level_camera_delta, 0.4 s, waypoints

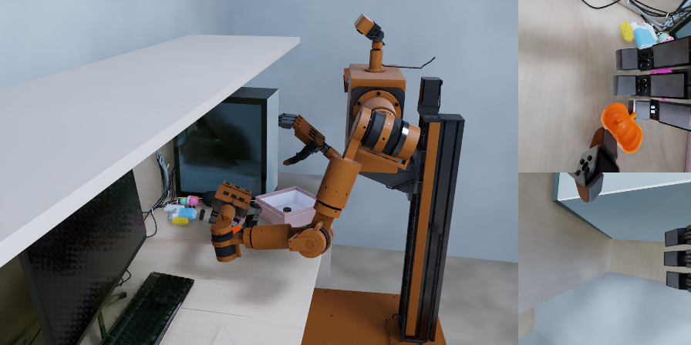R 100 717 2207, -56 82 7, 41 35 -84, 114, tips -129 -30 147, -226 -162 111, -203 -195 108, -176 -221 95. L -86 840 1689, -24 97 -11, -65 -7 76, 25, tips -131 63 127, -138 108 116, -95 117 120, -72 142 110. Camera 867, 0 34 94, 100 0 0

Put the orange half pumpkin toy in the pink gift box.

R499498499t500500500i501500500m501500500r500500500 L501482501500500500499t499500500i500500500
